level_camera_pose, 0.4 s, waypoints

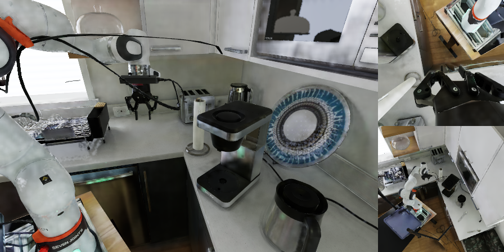R -205 321 743, 0 97 -24, -100 -1 -6, 54. Camera 601, -1 44 90, 100 2 0
R449580436500597476400499494054

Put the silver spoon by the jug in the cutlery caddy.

R458583422504599483400504498053
